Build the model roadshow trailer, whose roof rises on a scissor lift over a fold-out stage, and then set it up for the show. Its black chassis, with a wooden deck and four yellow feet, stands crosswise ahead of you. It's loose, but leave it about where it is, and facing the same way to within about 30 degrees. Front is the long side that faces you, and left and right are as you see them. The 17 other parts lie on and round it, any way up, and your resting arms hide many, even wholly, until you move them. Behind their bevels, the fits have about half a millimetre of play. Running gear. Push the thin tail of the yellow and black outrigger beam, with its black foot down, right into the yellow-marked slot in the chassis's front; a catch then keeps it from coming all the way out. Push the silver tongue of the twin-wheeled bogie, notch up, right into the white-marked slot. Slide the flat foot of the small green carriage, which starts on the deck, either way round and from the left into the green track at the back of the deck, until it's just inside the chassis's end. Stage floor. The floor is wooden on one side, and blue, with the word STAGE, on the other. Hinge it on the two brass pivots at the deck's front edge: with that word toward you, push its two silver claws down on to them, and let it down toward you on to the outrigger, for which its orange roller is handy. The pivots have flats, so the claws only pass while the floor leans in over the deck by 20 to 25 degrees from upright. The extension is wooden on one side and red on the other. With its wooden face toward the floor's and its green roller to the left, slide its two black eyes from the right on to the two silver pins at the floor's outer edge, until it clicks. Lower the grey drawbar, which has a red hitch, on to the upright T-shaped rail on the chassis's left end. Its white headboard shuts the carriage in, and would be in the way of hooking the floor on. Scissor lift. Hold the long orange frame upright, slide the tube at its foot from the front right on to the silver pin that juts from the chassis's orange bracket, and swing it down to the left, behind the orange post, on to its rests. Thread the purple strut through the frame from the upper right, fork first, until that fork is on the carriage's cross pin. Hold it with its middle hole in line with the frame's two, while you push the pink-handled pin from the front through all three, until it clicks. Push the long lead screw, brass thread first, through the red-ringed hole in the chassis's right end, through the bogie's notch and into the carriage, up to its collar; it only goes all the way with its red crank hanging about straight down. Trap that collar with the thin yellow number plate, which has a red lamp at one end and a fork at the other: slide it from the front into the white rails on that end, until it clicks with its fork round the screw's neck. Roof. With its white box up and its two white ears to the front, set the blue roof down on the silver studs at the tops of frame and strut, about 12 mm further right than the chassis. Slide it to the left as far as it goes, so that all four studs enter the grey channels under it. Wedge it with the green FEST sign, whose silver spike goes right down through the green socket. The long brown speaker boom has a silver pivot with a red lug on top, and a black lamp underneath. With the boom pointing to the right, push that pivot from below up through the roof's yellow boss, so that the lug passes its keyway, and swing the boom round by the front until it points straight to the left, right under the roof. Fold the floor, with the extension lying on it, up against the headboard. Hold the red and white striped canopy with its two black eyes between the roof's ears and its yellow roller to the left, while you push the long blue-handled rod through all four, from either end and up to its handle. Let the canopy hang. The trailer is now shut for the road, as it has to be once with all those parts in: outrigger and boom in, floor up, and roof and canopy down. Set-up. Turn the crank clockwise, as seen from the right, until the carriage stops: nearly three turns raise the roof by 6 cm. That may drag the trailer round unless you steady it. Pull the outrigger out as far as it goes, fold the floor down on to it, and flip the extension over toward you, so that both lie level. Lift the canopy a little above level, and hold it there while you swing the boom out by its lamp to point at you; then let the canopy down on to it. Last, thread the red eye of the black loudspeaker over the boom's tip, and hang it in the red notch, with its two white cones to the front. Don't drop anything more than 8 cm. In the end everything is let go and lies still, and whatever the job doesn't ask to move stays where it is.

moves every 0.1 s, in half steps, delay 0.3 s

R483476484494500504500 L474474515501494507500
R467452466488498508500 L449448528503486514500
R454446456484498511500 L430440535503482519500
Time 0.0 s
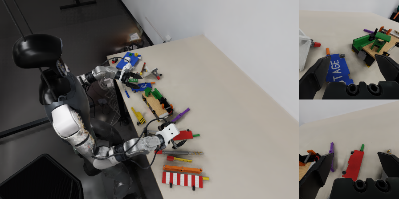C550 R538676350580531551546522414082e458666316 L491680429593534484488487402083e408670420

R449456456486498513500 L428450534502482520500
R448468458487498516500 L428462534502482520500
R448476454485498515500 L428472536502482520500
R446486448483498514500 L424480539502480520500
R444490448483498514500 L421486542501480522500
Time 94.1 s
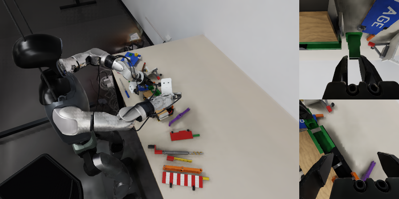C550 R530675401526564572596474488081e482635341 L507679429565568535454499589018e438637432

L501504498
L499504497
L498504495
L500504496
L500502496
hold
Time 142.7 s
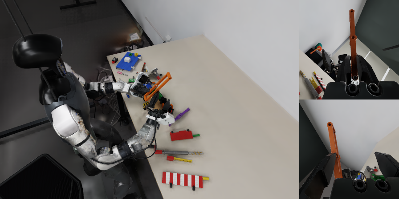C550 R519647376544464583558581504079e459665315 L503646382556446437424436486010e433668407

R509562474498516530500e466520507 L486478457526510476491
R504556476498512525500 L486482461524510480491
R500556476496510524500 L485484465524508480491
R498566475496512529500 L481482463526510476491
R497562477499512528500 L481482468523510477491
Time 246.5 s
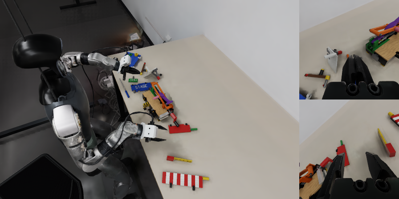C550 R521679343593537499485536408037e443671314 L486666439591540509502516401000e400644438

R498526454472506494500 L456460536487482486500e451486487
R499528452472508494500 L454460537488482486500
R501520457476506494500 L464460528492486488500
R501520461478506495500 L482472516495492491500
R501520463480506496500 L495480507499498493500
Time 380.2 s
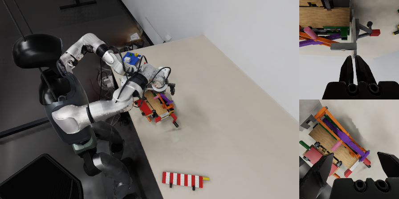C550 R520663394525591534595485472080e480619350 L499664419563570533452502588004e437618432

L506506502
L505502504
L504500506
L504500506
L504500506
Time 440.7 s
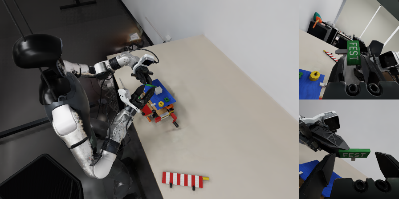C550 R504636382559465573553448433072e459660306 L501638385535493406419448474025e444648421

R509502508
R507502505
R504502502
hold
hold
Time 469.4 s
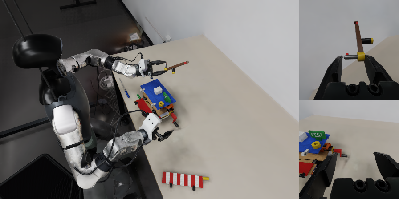C550 R521658348578529556559498419067e452657298 L522638412597478493507557418037e437637432

L482496442541522496490
L480500446543520497490
L478502449545518498490
L480504454545516498490
L479508458545514498490
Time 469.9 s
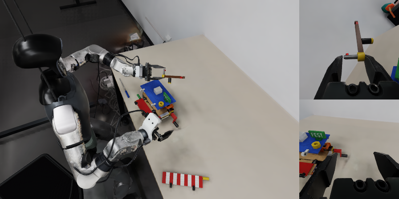C550 R521658348578529556559498419067e452657298 L518636397593484466494582443037e437631433

L480510465545510498490
L480512470545508498490
L483512475545506498490
L484512482545504496490
L485512489547500497490
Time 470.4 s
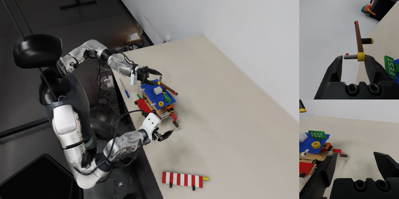C550 R521658348578529556559498419067e452657298 L514638389589495454490595471037e437625434

L485512494547500497490
L488510502546496494490
L489508504546494494490
L493504512545490491490
L492500518543488490490
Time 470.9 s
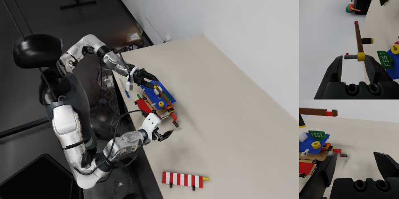C550 R521658348578529556559498419067e452657298 L510640385587510452492599507037e436619433

L497500516529490493490
L497498516525488493490
L499496517525488493490
L497492516527488492490
L499494513518492495490
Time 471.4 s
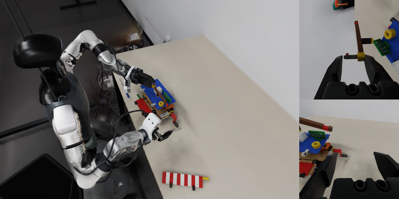C550 R521658348578529556559498419067e452657298 L508640388591519463495593536037e435613432

L501498507508496497490
L503498503
L503496503
L503496503
L504496502
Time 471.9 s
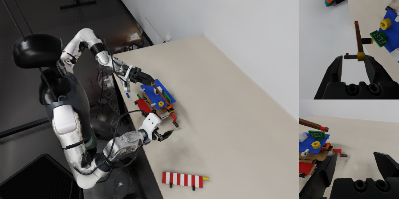C550 R521658348578529556559498419067e452657298 L507640389592521468495589544037e435611431

L503496503
L503496503
L502496501
hold
hold
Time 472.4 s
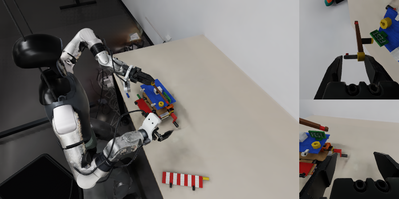C550 R521658348578529556559498419067e452657298 L507640390593520468496589545037e435611431

R520498489495510487460
R538496477487518475460
R547494472480522465473
R543490475477522464492
R537484485475518461500
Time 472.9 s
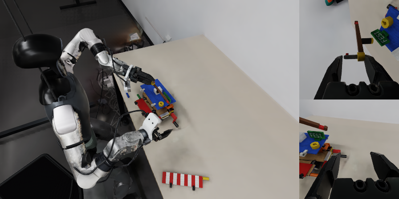C550 R523658346581526552555493417035e452658298 L507639390593520468496589545037e435611431

R532480492476514459500
R522476499474510458500
R517474507474506458500
R507474518473502458500
R502472525473500458500
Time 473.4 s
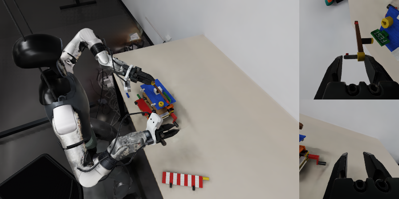C550 R531655342592510537538465415027e452659299 L507639390593520468496589545037e435611431

R492474534473496458500
R487474540473492458500
R479478548474488458500
R474480554474486458500
R467484562474482460500
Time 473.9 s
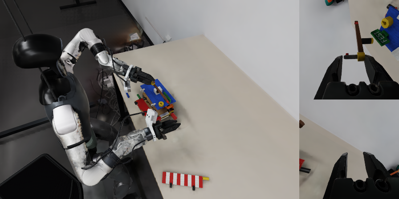C550 R531651347592490538525439425027e453659300 L507639390593520468496589545037e435611431

R461488566473480462500
R453496569475478463500
R448500569477476464500
R464500548484482476500
R466502542486484481500
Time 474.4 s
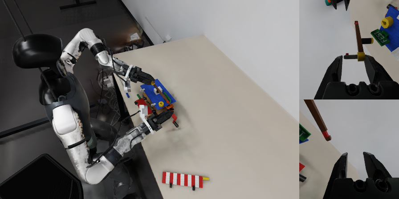C550 R524648360581474553514421440027e455658301 L507639390593520468496589545037e435611431

R466504538488484482500
R463504541486484481500
R471504531489486484500
R483498530494490489500
R492496529495492491500
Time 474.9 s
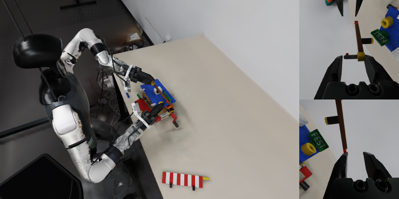C550 R516649370568470567507412452027e457658302 L507639390593520468496589545037e435611431

R497496527497494492500
R497498523496496494500
R498498521497496497500
R498496521497496497500
R498496521498496495500
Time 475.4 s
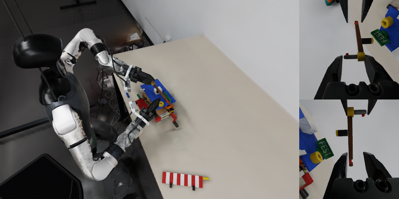C550 R514649374563468571505410456027e458658303 L507639390593520468496589545037e435611431

R497498516
R497498512
R499496506
R500496504
R498496504
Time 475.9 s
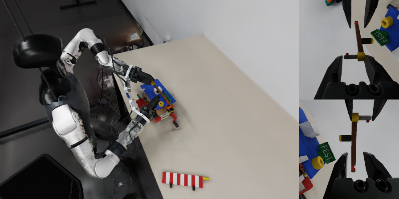C550 R514649377561468573504410457027e460659305 L507639390593520468496589545037e435611431

R498494506
R498496504
R498496504
hold
hold
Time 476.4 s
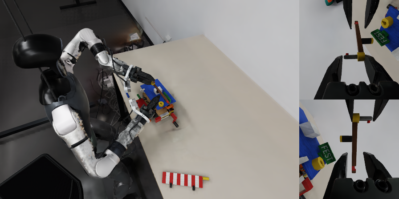C550 R514649378561468573503410457027e460659306 L507639390593520468496589545037e435611431

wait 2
R506496507
R510494513
R513496516
R512502512498500504500
R511502509
R512502507
